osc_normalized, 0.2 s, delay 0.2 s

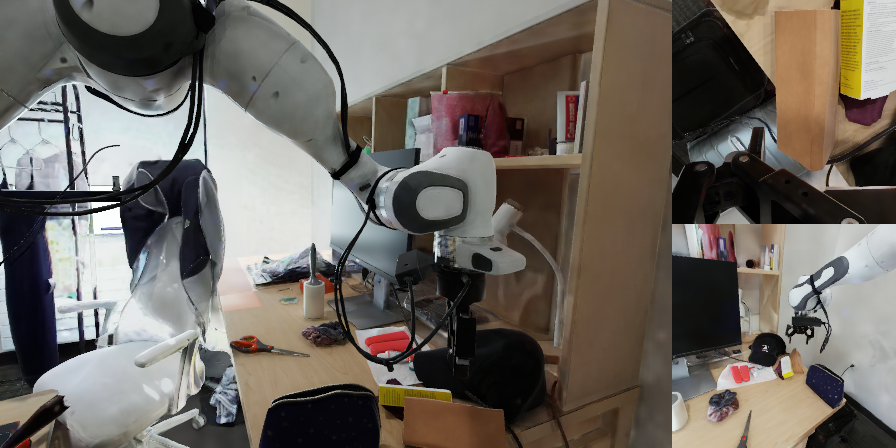R 698 -168 138, -1 0 -100, 73 69 0, 88. Camera 239 -495 441, 55 82 -14, 83 -55 1

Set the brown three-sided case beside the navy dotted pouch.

[0.037, -0.049, -0.266, 0.066, -0.073, 0.010, -1.00]
